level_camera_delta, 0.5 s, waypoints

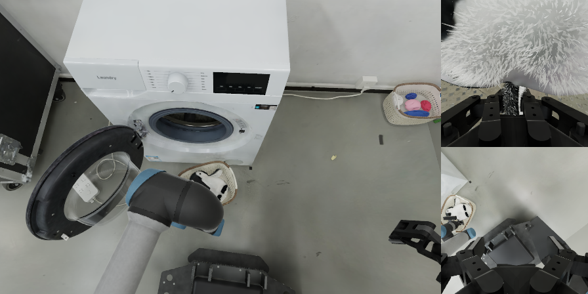R 345 462 -38, 1 100 0, 72 -1 -69, 85. L -133 1295 174, 0 100 0, 75 0 -66, 13. Camera 1374, 0 94 34, 100 0 0

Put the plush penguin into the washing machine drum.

R500500500 L500367500500500500487
